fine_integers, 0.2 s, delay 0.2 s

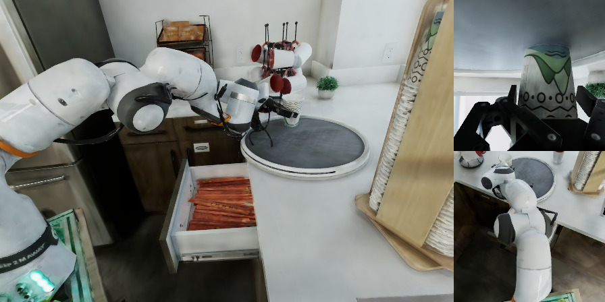R 948 32 81, 85 -32 -41, 35 94 0, 81. Camera 197 -593 459, 47 73 -50, 81 -58 -7
94850,3155,8126,3600,19706,-2334,8133

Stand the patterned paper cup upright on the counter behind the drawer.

94445,3046,9339,3592,19707,-2329,8109
